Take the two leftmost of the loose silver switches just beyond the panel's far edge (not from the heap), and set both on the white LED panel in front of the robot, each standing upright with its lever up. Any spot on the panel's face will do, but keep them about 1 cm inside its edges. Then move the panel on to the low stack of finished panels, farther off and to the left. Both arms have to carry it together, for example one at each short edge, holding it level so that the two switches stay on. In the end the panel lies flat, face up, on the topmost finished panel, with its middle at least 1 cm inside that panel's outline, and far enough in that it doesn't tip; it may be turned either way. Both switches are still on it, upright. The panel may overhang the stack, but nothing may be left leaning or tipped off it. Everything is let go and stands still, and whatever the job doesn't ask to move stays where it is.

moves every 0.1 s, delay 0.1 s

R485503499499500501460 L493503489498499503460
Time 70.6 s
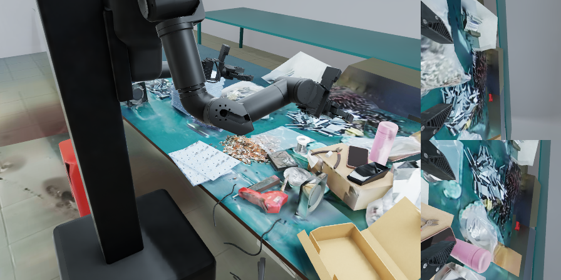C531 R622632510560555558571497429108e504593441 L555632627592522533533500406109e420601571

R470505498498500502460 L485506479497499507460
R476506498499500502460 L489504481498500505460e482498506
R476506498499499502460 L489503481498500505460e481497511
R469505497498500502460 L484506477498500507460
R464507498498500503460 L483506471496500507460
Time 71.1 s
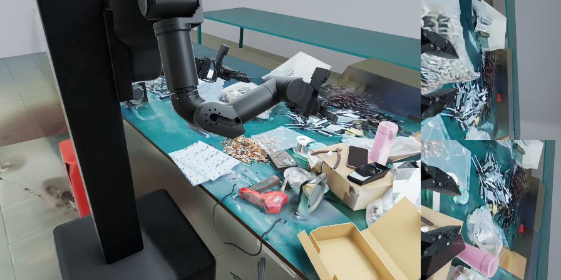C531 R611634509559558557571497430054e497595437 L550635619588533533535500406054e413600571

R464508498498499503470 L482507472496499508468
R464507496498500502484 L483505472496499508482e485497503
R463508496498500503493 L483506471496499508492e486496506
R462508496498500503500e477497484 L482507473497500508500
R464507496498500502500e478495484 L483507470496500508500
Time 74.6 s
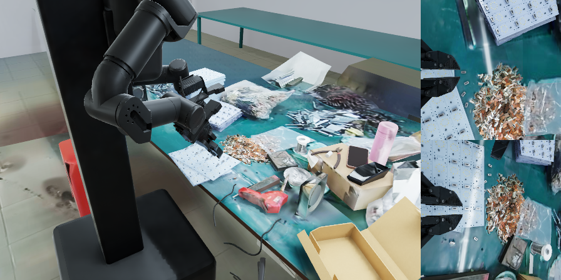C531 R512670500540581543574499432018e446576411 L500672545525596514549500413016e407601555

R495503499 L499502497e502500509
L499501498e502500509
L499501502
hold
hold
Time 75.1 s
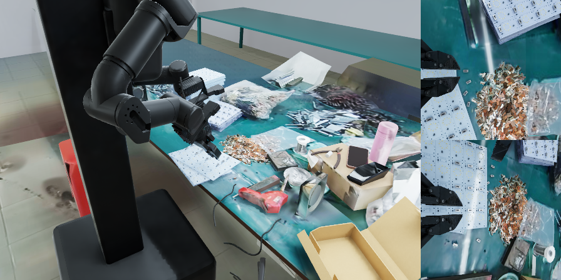C531 R510671500539582542574500432018e446576411 L499673544525596513549500413016e408601557

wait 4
L507504506499497502500
L514508513498494504500
L514517513498492504500
L509526508498491504500e519502510
L503518503498495503500e511501515
L501512503
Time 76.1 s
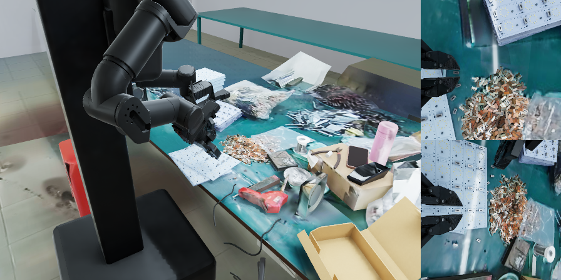C531 R510671500539582542574500432018e446576411 L503681548517598512559500419016e415602558

L500513500
L498512499
L499508500e503499514
L501504500500500500490e503499513
L500501502501501500490
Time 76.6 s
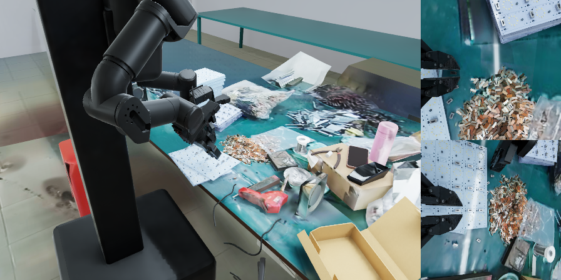C531 R510671500539582542574500432018e446576411 L503686548517598512559500419014e417602562

L500500499500500500494
hold
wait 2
L500494500500500500506
L500489500
L501481500
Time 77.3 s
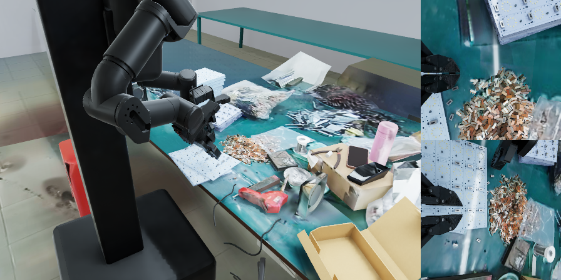C531 R510671500539582542574500432018e446576411 L503685548516598512559500419006e417601564

L500477500e498499510
L501486500e500499510
L502496502
hold
hold
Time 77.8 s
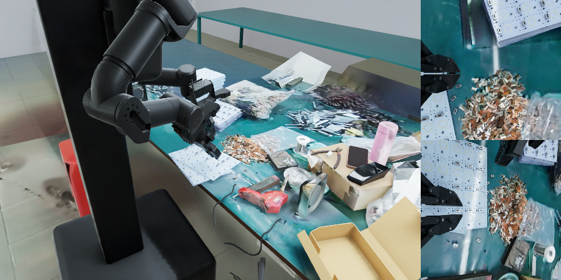C531 R510671500539582542574500432018e446576411 L503678548516598512559500419006e415601565

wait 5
L493498493
L486497486500498500500
L476498479500497501500
L472498475500497501500
L481498481e485498498
L483502484499498500500e488498500
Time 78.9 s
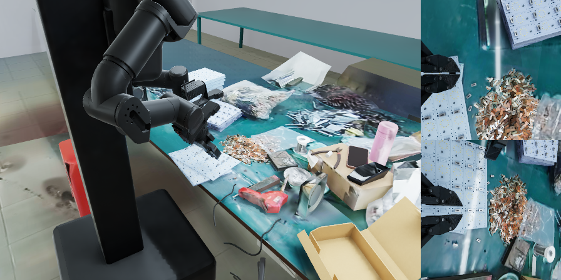C531 R510671500539582542574500432018e446576411 L495677541516598513562500422006e408601561

L483504487
L485509486500499501500
L493511493
L498510498
L499507499
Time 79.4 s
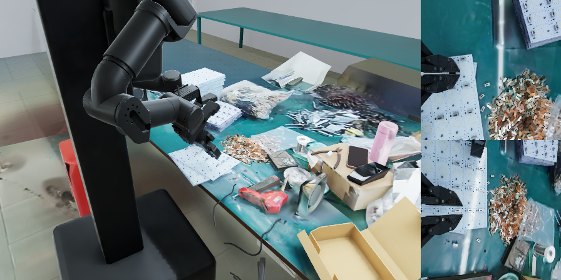C531 R510671500539582542574500432018e446576411 L490680536516598514564501423006e405600560

L500504499500500500514
L501501499500500500509e501500504
L500500499500500500506e501500504
hold
hold
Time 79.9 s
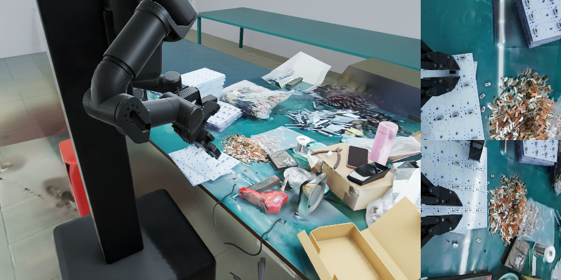C531 R510671500539582542574500432018e446576411 L490681536516598514564500423014e405600561

hold
L499496501
L500491501
L509484501499496500500
L518481503499493500500
L524486503500493499500
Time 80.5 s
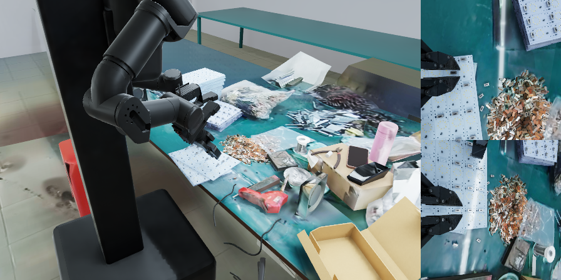C531 R510671500539582542574500432018e446576411 L491677536515598514566501425014e406600561

L522493503500494499500
L516497503500496500500e516502503
L513498503500497500500e515502507
L511499503501498500500
L508499501
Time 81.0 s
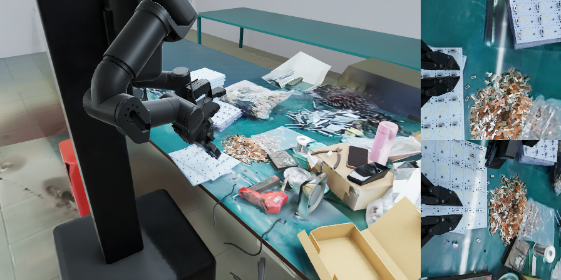C531 R510671500539582542574500432018e446576411 L500674538514598515572500431014e413601560

L508498500500498500500
L508499500
L508499501500498500500e510500509
L508499502e510500512
L505500503
